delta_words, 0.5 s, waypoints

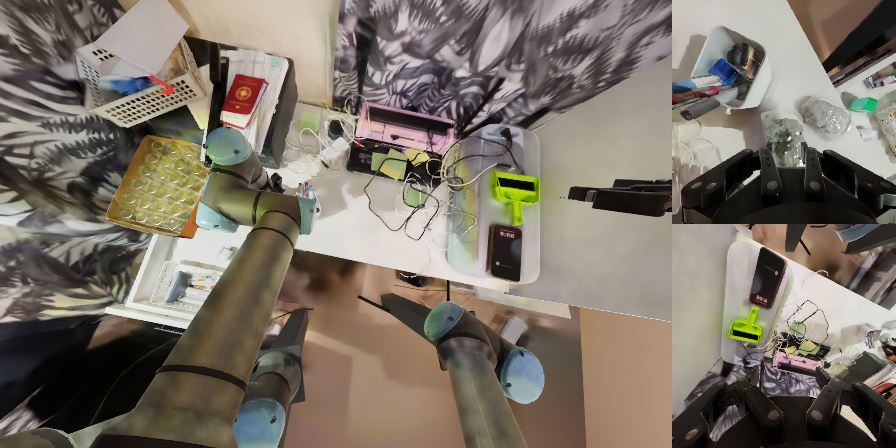R 468 294 127, -8 88 46, -99 -1 -16, 88. L -181 662 217, 0 100 -1, -68 0 -73, 42. Camera 720, 7 98 20, 100 -7 0

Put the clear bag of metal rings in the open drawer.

L right 1 up 8 away 3 tipaway 0 close 40
